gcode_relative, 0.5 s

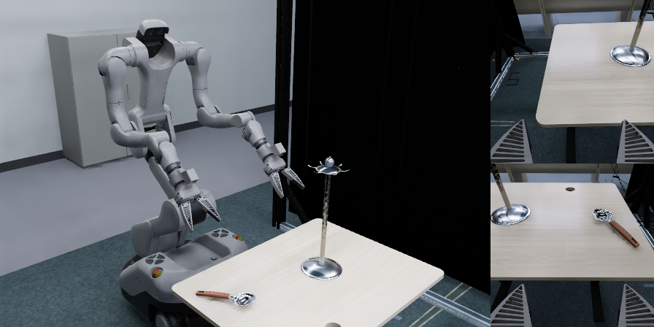R 504 -223 124, 75 1 -66, 2 -100 1, 119. L 516 240 133, 76 3 -65, 1 -100 -3, 119. Base. Camera 1845 -1197 970, -71 62 -34, 66 75 0

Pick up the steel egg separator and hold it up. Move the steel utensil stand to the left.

T1 G91 G1 X-0.1 Y0.0 Z-0.3
T2 G91 G1 X-0.1 Y0.0 Z-0.3
M100 (base) 22.9 -7.9 1.9
